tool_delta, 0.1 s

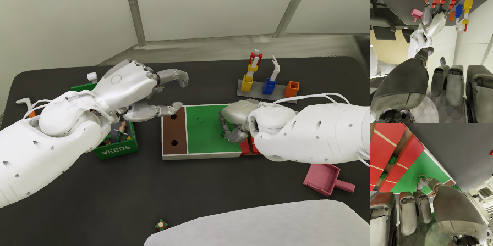R 113 713 332, -17 99 -1, 5 -1 -100, 0, tips -41 -88 189, -40 -90 189, -28 -73 100, -8 -77 94, 10 -85 84. L -11 487 313, 79 57 23, 23 -62 75, 30, tips -50 73 195, -48 111 193, -28 77 99, -7 79 94, 11 86 83. Camera 766, 0 89 45, 100 0 0

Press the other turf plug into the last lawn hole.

R501500508500500500500t500500500i500500500l500500500 L500500500500500500503t500500500i500500500
